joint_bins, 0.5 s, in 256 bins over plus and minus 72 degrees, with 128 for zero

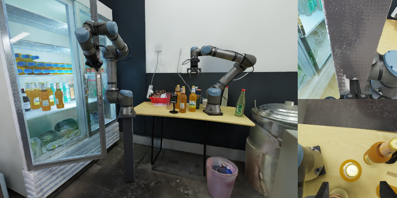R joints -20 -50 -114 -108 109 -95, 107 -257 299, -33 10 -94, 26 97 1, 70. L joints 81 -84 -83 -151 83 175, -178 621 384, 77 -2 -64, -2 -100 0, 0. Camera -1278 287 362, 98 -6 -20, -6 -100 -1

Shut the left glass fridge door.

128 128 128 128 128 128 205 109 142 116 127 115 117 1
